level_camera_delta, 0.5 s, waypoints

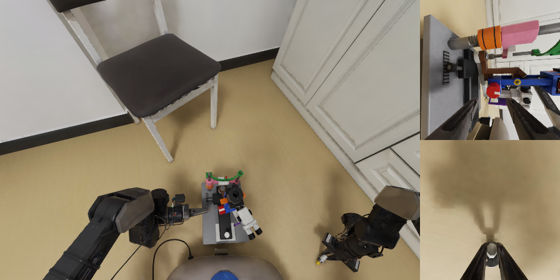R 470 793 -78, -20 94 -27, 65 -8 -76, 14. L -19 657 73, 97 19 12, 19 -98 0, 43. Camera 823, 0 86 51, 100 0 0

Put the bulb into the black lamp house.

R499461502500500499486 L500500500500500500501
